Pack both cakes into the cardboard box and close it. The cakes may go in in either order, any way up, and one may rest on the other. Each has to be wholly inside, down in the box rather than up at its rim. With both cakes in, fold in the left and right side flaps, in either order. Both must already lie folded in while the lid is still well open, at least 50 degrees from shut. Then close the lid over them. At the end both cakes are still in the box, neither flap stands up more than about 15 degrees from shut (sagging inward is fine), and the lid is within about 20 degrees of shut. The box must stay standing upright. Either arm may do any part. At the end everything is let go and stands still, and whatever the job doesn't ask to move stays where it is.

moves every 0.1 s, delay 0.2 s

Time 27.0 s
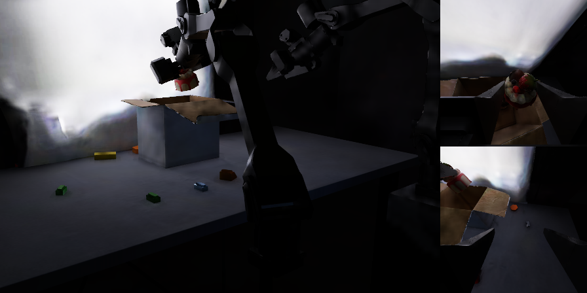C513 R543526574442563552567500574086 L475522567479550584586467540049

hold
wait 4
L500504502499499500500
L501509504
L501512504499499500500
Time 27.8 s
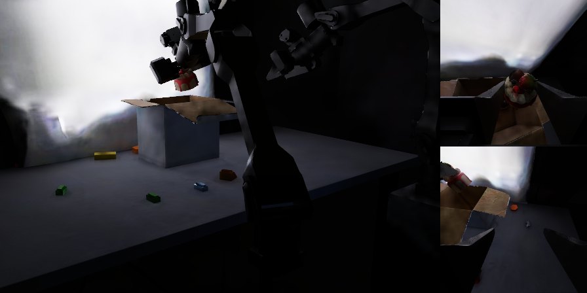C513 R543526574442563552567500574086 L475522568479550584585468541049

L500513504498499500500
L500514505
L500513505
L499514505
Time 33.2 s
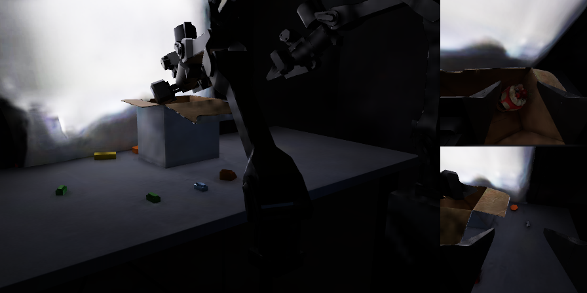C513 R543526574442563552567500574086 L475537573482553583587470538063

L499488495500497500500
L500488495500498500524
L501487495501498500524
L500488496501499500511
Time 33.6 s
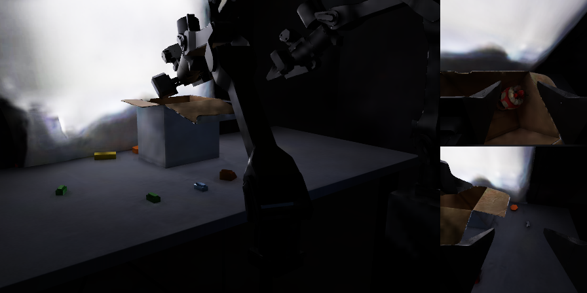C513 R543526574442563552567500574086 L475533571479553582586469542069

L499489495
L500492497
L500497499
hold
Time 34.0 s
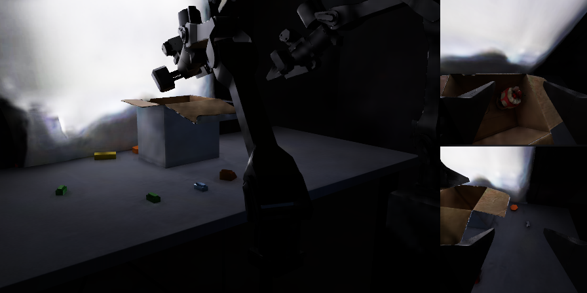C513 R543526574442563552567500574086 L475528570478552582585469543085

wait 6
L498500499
L495499496500500502500
L488498490500501504500
L482497485500502506500
L477497480500502508500
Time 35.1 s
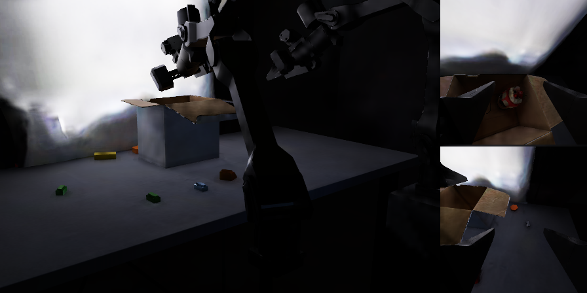C513 R543526574442563552567500574086 L474528568477552582585470543085

L476498475500503509500
L474500470500503510500
L475500466500503511500
L476500462500503512500
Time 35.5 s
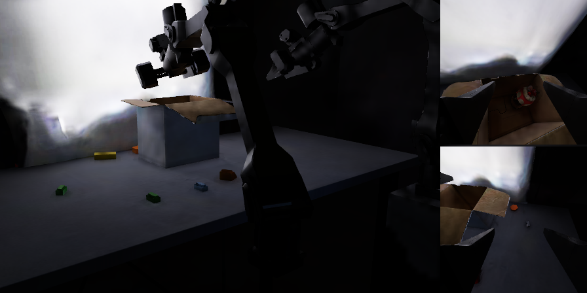C513 R543526574442563552567500574086 L465526560475549583590480539085

L479503459499503513500
L481504457499503513500
L484505457499503513500
L487505459499503512500
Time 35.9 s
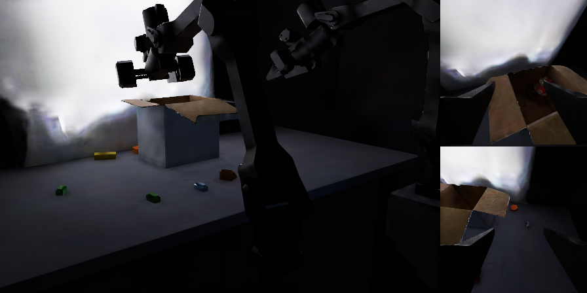C513 R543526574442563552567500574086 L456527544471545585594495535085

L491506462499502511500
L494507466499502510500
L497507472499501508500
L498504479500501506500
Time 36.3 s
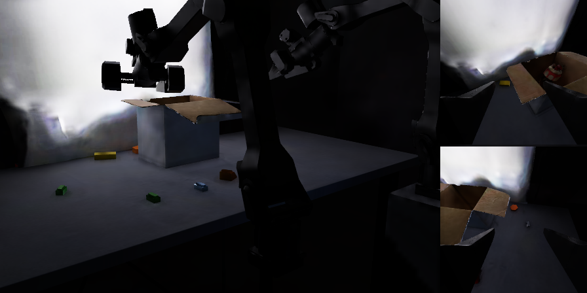C513 R543526574442563552567500574086 L451529528468541585595510531085

L499502487500501504500
L500501495
hold
hold
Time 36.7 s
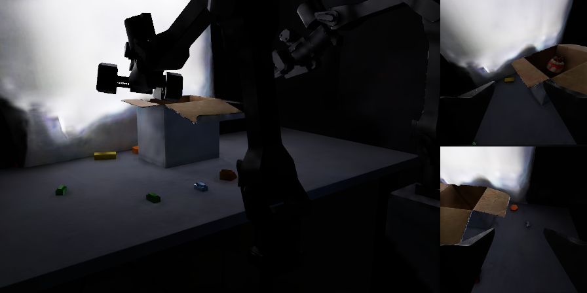C513 R543526574442563552567500574086 L450530520466539586594517529085

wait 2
R496504501500499501500 L501505499
R492509503 L502511498
R490511504500498501500 L502516497
R490511503501498501500 L500516499
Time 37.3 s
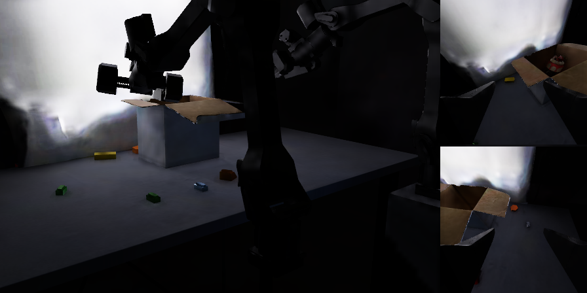C513 R542527574442562552567501574086 L451531520466538586594517529085

R491511503502499502500 L499515501
R491511502 L499516502
R491511503502499502500 L497515503
R491511503502499503500 L495514505
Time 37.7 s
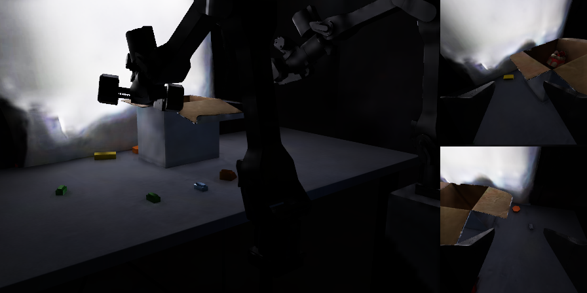C513 R538531575439560552565501576086 L451536520466538586594517529085

R491511503502499503500 L495513506
R491511503503499504500 L494511507
R491512502503499504500 L493510509
R492512502503499503500 L492509509
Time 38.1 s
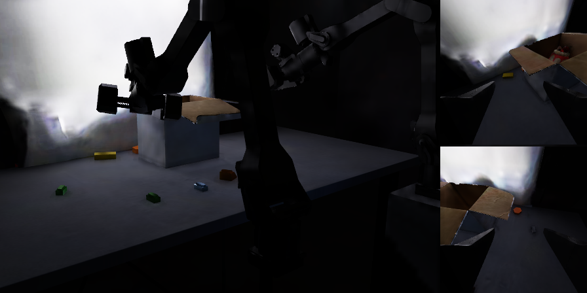C513 R535535577437556553565501576086 L450542522466539586594517529085

R491511502503499503500 L492507509
R491511503503499504500 L491506510
R491511503503499504500 L490503510
R492511503502499504500 L491499509
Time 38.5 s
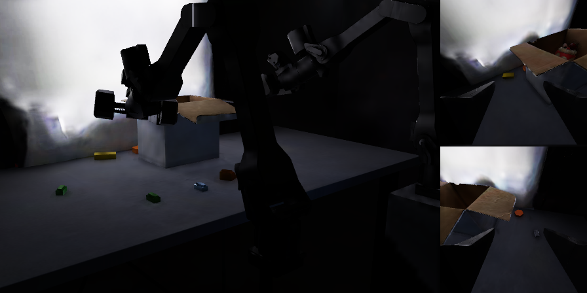C513 R532540578433551555564500577086 L447545525466539586594517529085

R491511502503498504500 L492496508
R491510502503499504500 L493494507
R491511502503499503500 L494493502499498498500
R490511503502499503500 L495489498498497497500
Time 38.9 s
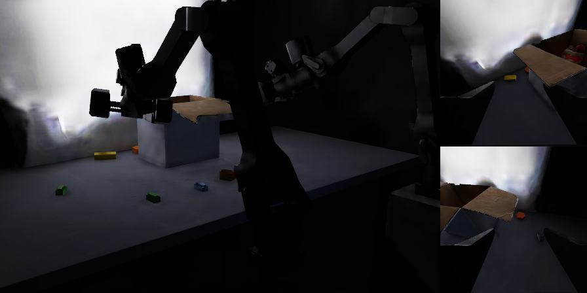C513 R528544579430545555562501578086 L443544529466538586594517529085

R491511503502499503500 L495488495498497497500
R491510504502499503500 L496488495497497497500
R490509503502499503500 L498487497497498497500
R490509503 L499486498497498497500
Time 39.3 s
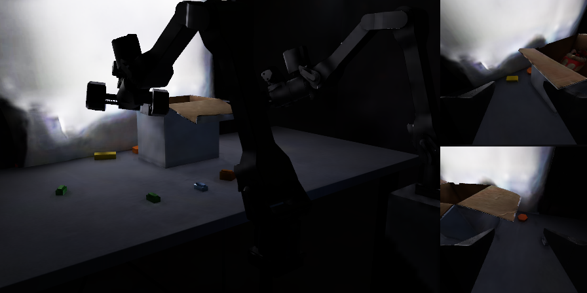C513 R525549580427540556561501579086 L441540528465542584594515532085

R489508504501499502500 L501487499497498497500
R488507505 L502487500497498497500
R488507504 L504487502498499497500
R488504505501499500500 L506488504498499497500
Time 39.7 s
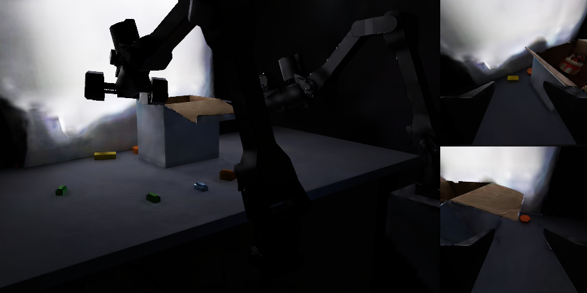C513 R521552581425537556560501580086 L441535528465547581593512533085

R487502505 L508490506498499498500
R487501505 L509491506498499498500
R491497505 L508493506497500498500
R494493504 L510495508497500497500
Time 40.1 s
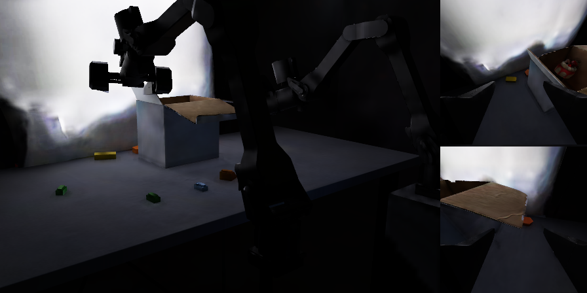C513 R516554583425536555559501580086 L444530530465550579593510534085

R495490505499499500500 L510496508498499497500
R500490505499500499500 L512499509497500497500
R505489505499501498500 L511501509497500497500
R507490504499501497500 L511500509497500497500
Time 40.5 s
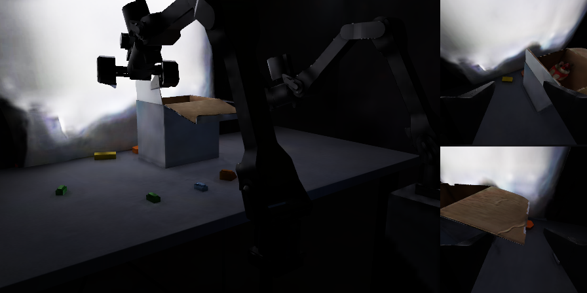C513 R513551585425537555559501581086 L448527533467554577594508534085

R506488504498501498500 L511503509496499496500
R504486503498500498500 L511505508494499495500
R504486503 L510505507494498495500
R502486501499500498500 L509508507494498496500
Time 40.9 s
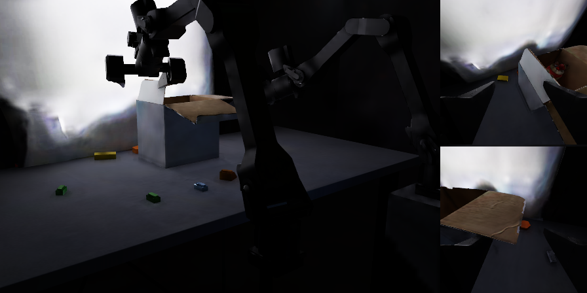C513 R516547587427540554560501580086 L452528537469559574594506534085

R502485501499500497500 L509510507494498496500
R501485501498500497500 L508510506494499496500
R500485500498500498500 L507512505494498495500
R499486499498499498500 L506513504494497496500
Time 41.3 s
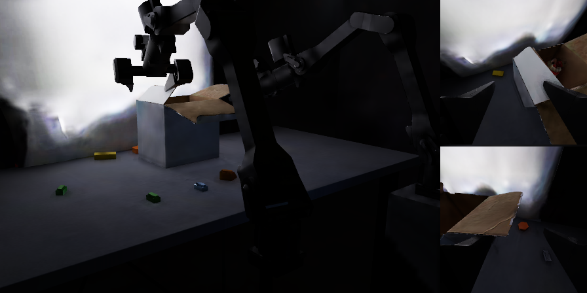C513 R517541588428544553560502580086 L456531540471567568593503536085

R498486498499499498500 L505515503494497496500
R497486497499499498500 L503509501497498498500
R495486496499499498500 L500503500
R494488496499499498500
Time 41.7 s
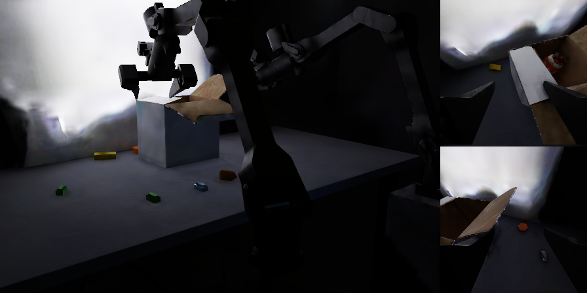C513 R516536588429547552559502580086 L458536541473574562592502539085

R493488495499498498500 L500496496
R493489494498498498500 L502493492
R493490494498499498500 L502491490
R491491493499499498500 L501493489501499500500
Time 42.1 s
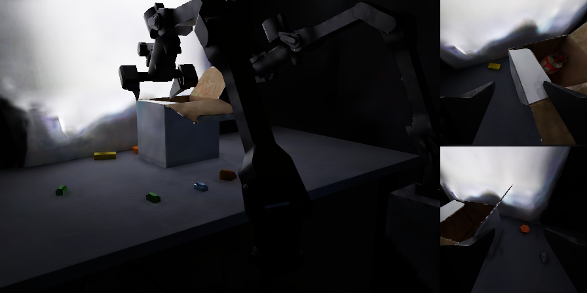C513 R514531586429550550558501581086 L459535540472574562592501539085

R491493493499499498500 L500494488
R491494493499498498500 L500495488502499501500
R490495493498498498500 L499496488502499501500
R488495491499498498500 L497498486503498501500
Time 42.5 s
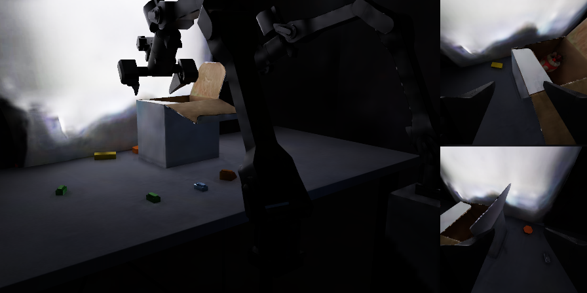C513 R510527583430553547556501583086 L459532536471573562591501541085

R489496492499499498500 L498498487503499501500
R489498492499499498500 L497500487503498501500
R489499492498498497500 L498500486503498502500
R489499492498498498500 L497500486503498502500
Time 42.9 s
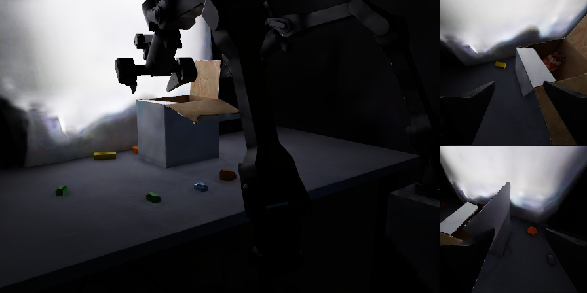C513 R506525580430556544554501584086 L458530530469570565590501543085

R489502491498499497500 L497502487504498502500
R488502491499499497500 L496504487504498502500
R489503492498499497500 L496504487504498502500
R489503492498499497500 L496504487504498502500
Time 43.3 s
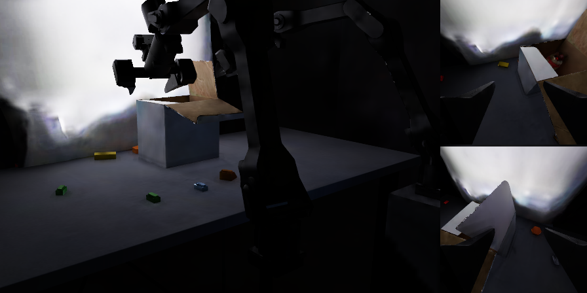C513 R501525576431559542552501585086 L457530525465565567589501545085

R489505491498498497500 L497506487504498502500
R490506492498499496500 L497506487504498502500
R491507493498500496500 L498507488505498502500
R491508492498500496500 L497507488505498503500
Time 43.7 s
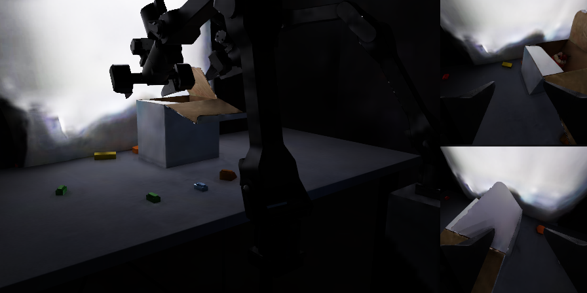C513 R497527573433564539550501586086 L456532520461560570588502547085

R491509493498500497500 L497507488505499503500
R492511495498500497500 L498508489505499502500
R493512495497500496500 L498509489505498502500
R494512495497500496500 L499509490504498503500
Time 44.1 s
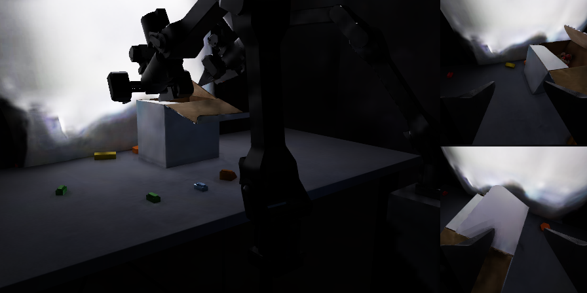C513 R494530570436568537550500586086 L455534515458553573587501550085

R495512496498501497500 L499510489504499503500
R496514497498502497500 L499511489505499503500
R497514497498502496500 L499511490505499503500
R498508498 L500511492505499503500
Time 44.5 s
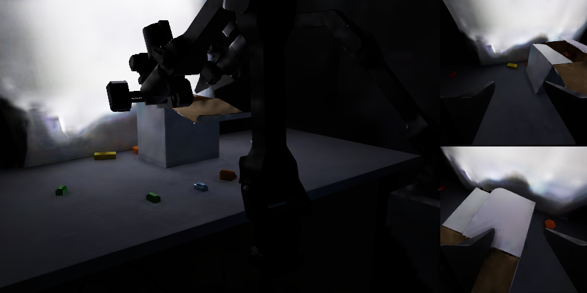C513 R492535568440572535551501586086 L455538511454547575586501551085

R499503499 L500511492505499503500
L500511492505499502500
R504496502 L501513492504499502500
R507492504 L502513493504499503500
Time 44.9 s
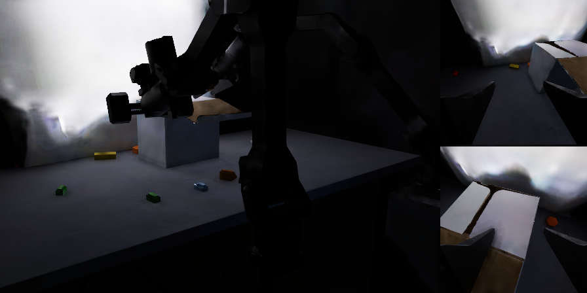C513 R491538568443574535552500585086 L455542507451539578585501553085

R507489504501501501500 L502514494504499503500
R508491503 L503513495504500502500
R510493504 L504513496504501502500
R512493505500500501500 L504514497504501502500
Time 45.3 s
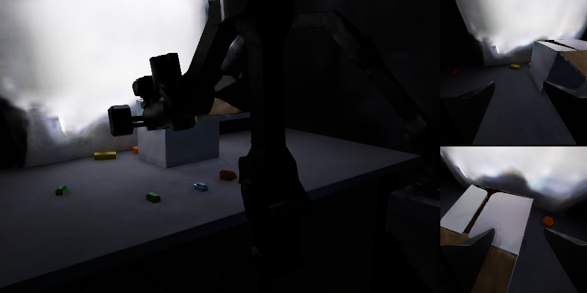C513 R493535569443574536553501585086 L456547505449532580585501553085

R512494505501500501500 L505515498503501502500
R512494504501500502500 L506514499503501502500
R511495504 L507513499503501502500
R511495504501499501500 L508512501503501502500
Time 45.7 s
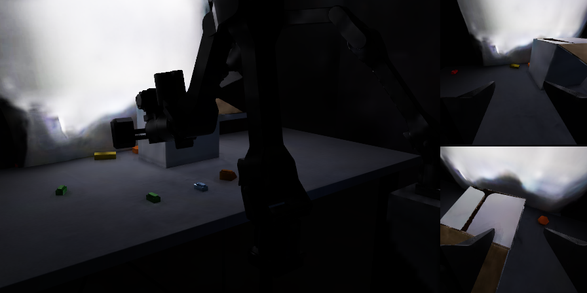C513 R498532571442573536554501584086 L457552503449527582585501553085

R512494504502499502500 L508511503503502501500
R511495503 L508511503502502501500
R512495503501499502500 L509510504501503501500
R513495503 L510509506501503501500
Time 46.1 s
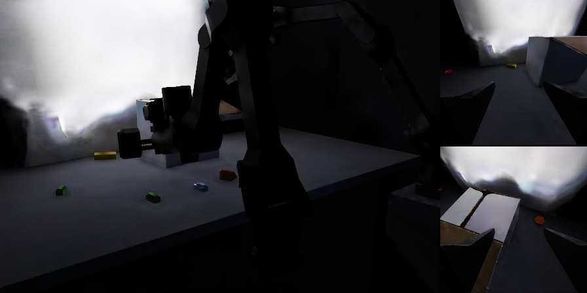C513 R503530573440571537553501585086 L460556504450522584586501551085

R512495502501498502500 L510508506502503501500
R511496502 L509506506501503500500
R510496502501499501500 L509505507
R510496502 L509504508500502500500
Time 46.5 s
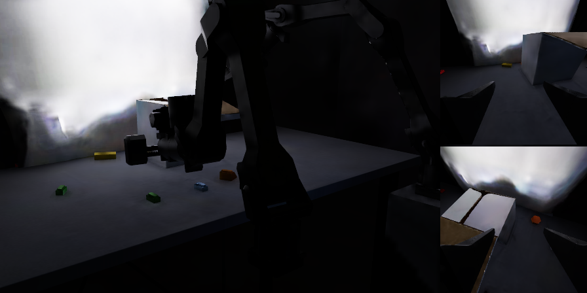C513 R508528574438569537552501586086 L464559506454519586588501547085

R509497501501499501500 L508503507501503500500
R508498502 L506501505
R507497501 L505500505500502500500
R506496500501500501500 L505499505
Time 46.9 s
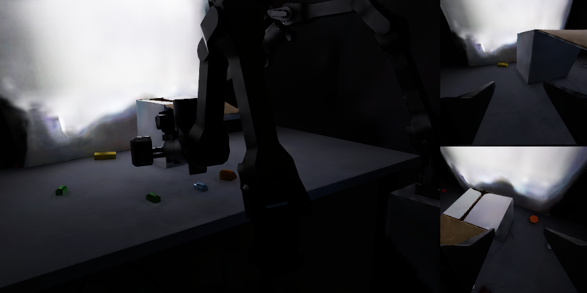C513 R512526575436568537551501586086 L468560509456519588590501544085

R506499500 L505500505500502500500
R505499500 L504500504
R505498500 L504500504
R504498501 L503500503499501500500
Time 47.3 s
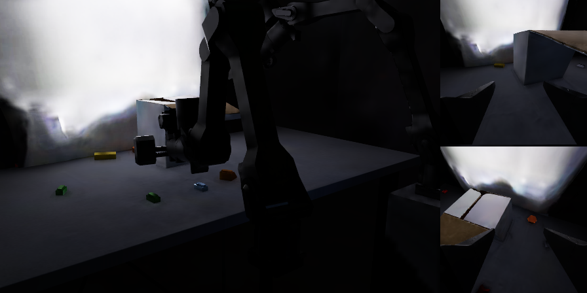C513 R514525575436567537551501586086 L470560511459519589591501542085

R503499500500500501500 L502499503
R503499500 L502498503
R504499500 L502498503500501500500
R505498500 L503498503
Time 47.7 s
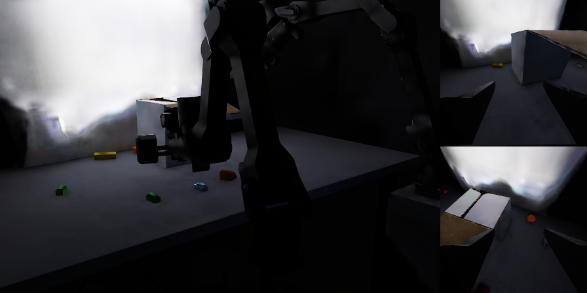C513 R516524575435567537551501586086 L471560512460519589591501541085

R504498500 L503499503
R504499500 L503498503500501500500
R504497500 L503498503
R505498500 L502497503
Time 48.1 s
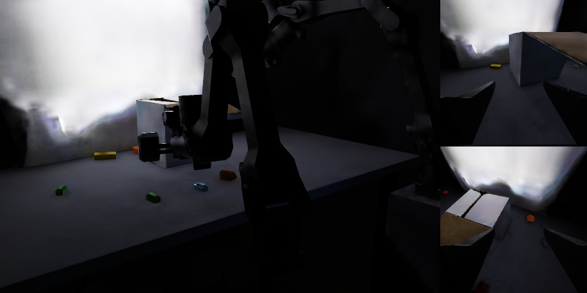C513 R517524575435566537551501586086 L472559514461519590592501540085

R504499500501500500500 L502497503500501500500
R502499500 L502499502
hold
hold
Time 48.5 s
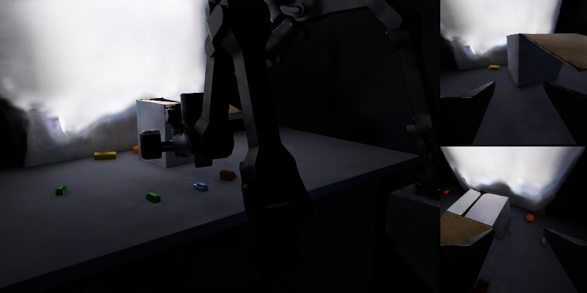C513 R519523575435566538551501586086 L473558515462519590592501539085

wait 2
R505497499500501501500 L501494500
R511495499 L504489501500502500500
R513495499500502500500 L505487502
R512494498 L504488499
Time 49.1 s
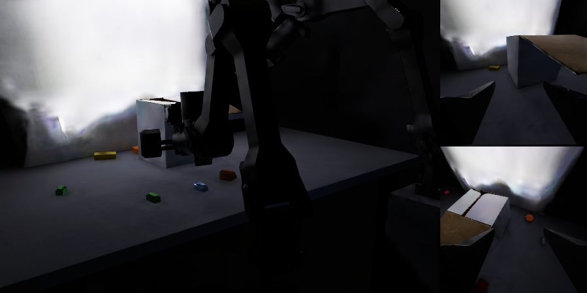C513 R520522575435566538551501586086 L473557515462519591592501538085

R512494497 L504487497499502500500
R512494497499502500500 L503487496
R507497499 L502487497498501500500
L502486498499501500500
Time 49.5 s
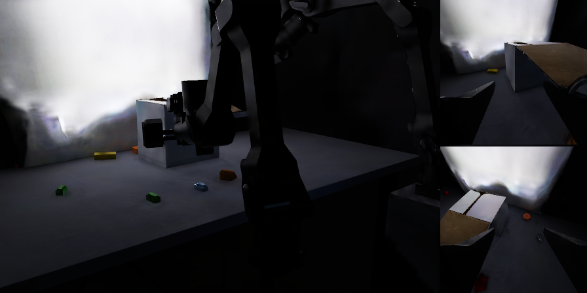C513 R525519574435565540553501585086 L475551515465520591593501536085

L501487498499502500500
L500486499
L501486500499501499500
L501486500499501499500
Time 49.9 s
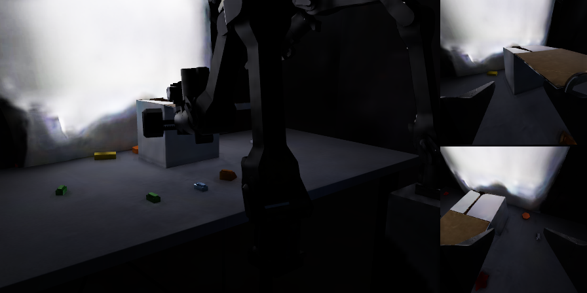C513 R526518574436565540554501584086 L476546514467521592594501534085

L500486500498501499500
L499486501
L499486501499501500500
L498487502498501500500
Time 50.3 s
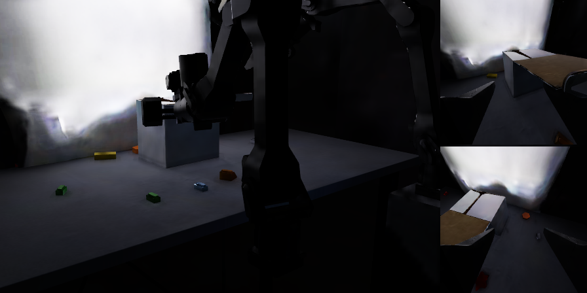C513 R526519574436566540554501584086 L476540514468523592594501533085

L498486503
L498486503499501500500
L497487503499501499500
L496487504
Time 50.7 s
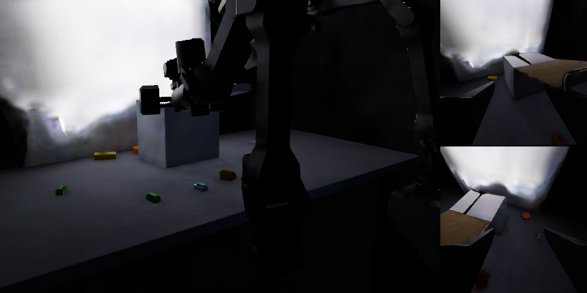C513 R526519574436566540554501584086 L475535515469525592595501532085

L496487504498500499500
L496487505
L495488506498499500500
L494488505
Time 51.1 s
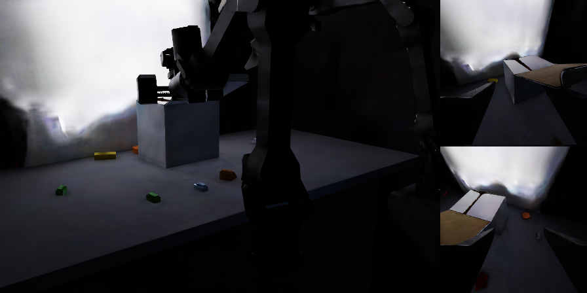C513 R526519574436566540554501584086 L473529517470527592595501531085

L494489506497499499500
L493491507497500499500
L493491508497500499500
L493492509497499499500
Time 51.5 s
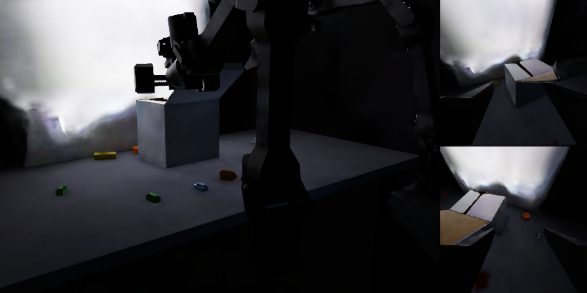C513 R526519574436566540554501584086 L471525520470529591595501531085

L492492509497499499500
L493494509497499499500
L491495509496499499500
L491496510496499499500
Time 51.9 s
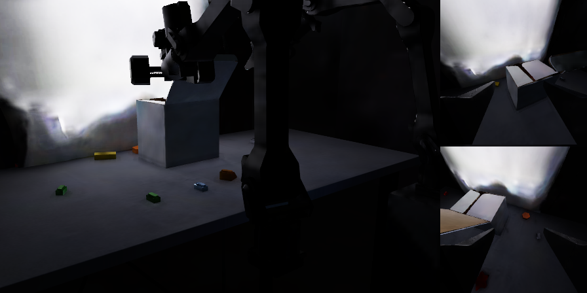C513 R526519574436566540554501584086 L468521523469533589595501532085

L491496510496499499500
L491497510496499498500
L490498510496499498500
L490499510496499499500
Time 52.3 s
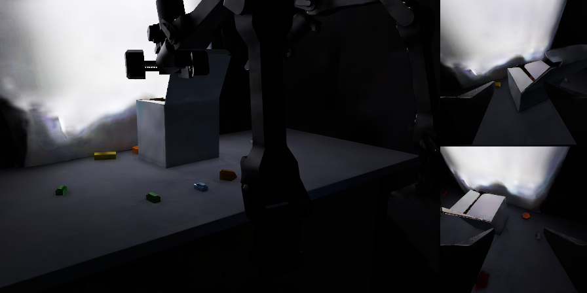C513 R526519574436566540554501584086 L465520528469539587594501533085

L490500510496499499500
L491501511496499499500
L491501511496499499500
L491502510497499499500
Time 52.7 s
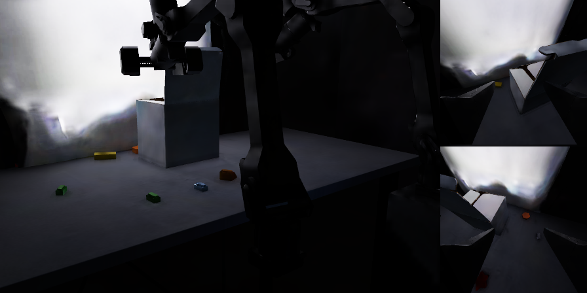C513 R526519574436566540554501584086 L461519532469544584594501534085

L490502510497499499500
L490503510497500498500
L490503510496499498500
L491505510496499499500
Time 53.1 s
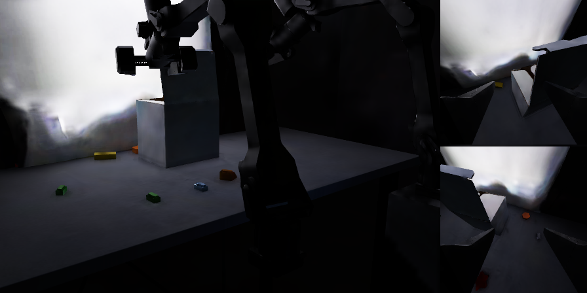C513 R526519574436566540554501584086 L457520536469548582594501535085

L491505510497498499500
L491507509497498499500
L491508509497498499500
L492508509497499499500
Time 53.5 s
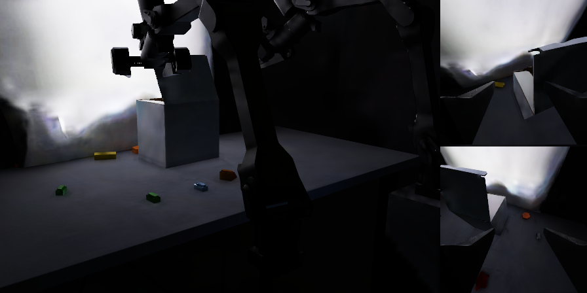C513 R526519574436566540554501584086 L454521541469552579593501536085

L493510508497498498500
L493510507497498498500
L494510507497498499500
L494511506497498499500
